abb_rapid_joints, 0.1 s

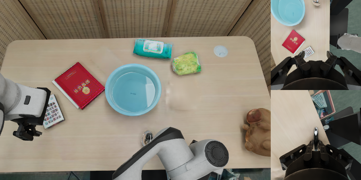R joints -67 -61 101 -172 97 120 6, 252 -269 24, 0 0 -100, -94 34 0, 19. L joints 0 -40 1 -154 0 112 46, 324 256 299, -3 -1 -100, -100 -1 3, 85. Camera 215 -56 884, 36 3 -93, 7 -100 -1
T_ROB_R: MoveAbsJ [-67.4,-61.0,101.5,-172.3,97.1,120.2,6.2], vmax, fine, tool0;
T_ROB_R: g_MoveTo 19.2;
T_ROB_L: MoveAbsJ [0.4,-40.3,1.0,-154.1,0.1,112.2,45.5], vmax, fine, tool0;
T_ROB_L: g_MoveTo 85.0;

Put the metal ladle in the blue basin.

T_ROB_R: MoveAbsJ [-66.9,-60.7,100.5,-172.4,96.2,120.3,6.5], vmax, fine, tool0;
T_ROB_R: g_MoveTo 0.0;
